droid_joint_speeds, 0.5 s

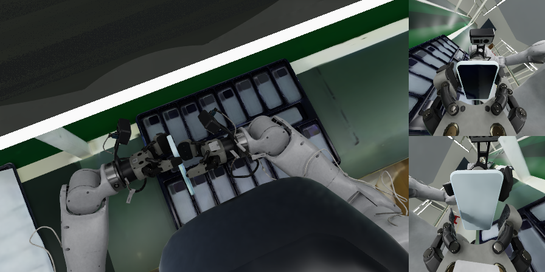R joints -76 -63 63 -96 0 -40 50, 333 22 217, 6 100 6, 71 0 -70, 104. L joints 72 -69 -73 -90 -9 -42 -65, 365 23 250, 4 -100 4, -70 0 71, 87. Camera 191 18 1015, 23 -9 -97, -39 -92 0

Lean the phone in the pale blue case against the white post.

[-0.02, 0.15, 0.06, 0.00, 0.18, -0.09, 0.08, 0.14, 0.10, 0.16, -0.14, -0.04, -0.04, -0.04, 0.00, 0.49]
